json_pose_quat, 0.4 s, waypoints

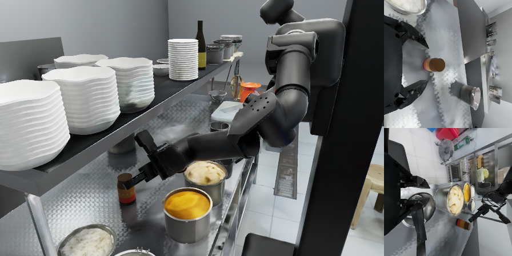R 190 76 102, 17 79 -59, 98 -20 0, 29. L 493 406 124, 72 -19 -66, -26 -97 0, 98. Camera -6 1089 701, 33 -85 -40, -93 -36 0
{"right": {"position": [0.190, 0.076, 0.102], "rotation": [0.287, -0.691, -0.562, -0.353], "gripper": 0.029}, "left": {"position": [0.493, 0.406, 0.124], "rotation": [0.052, 0.904, -0.119, 0.407], "gripper": 0.098}}

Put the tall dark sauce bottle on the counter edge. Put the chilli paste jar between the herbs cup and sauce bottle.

{"right": {"position": [0.195, 0.057, 0.156], "rotation": [0.286, -0.694, -0.551, -0.364], "gripper": 0.030}}
